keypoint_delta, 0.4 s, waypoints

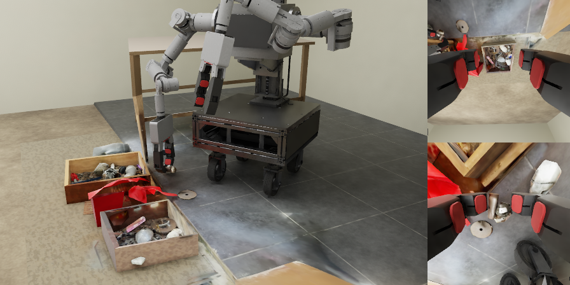R -259 858 1938, 4 100 -1, 34 -1 94, 32. L -39 404 1517, -22 97 -10, 34 -2 -94, 106. Base. Camera 949, 0 34 94, 100 0 0

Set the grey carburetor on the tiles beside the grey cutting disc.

R549522523507501506505501488 L501501499500499501498498501 B500500499
